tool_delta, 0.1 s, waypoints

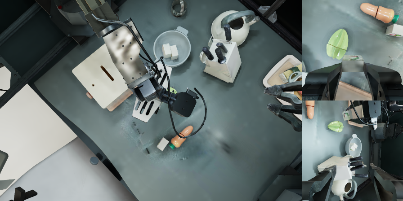R 254 450 60, -64 64 42, -45 -76 47, 55. L 16 622 81, 22 97 -11, -42 -1 -91, 36. Camera 713, 0 99 13, 100 0 0

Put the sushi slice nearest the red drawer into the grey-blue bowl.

R506494506503503500501 L521449490503507481464
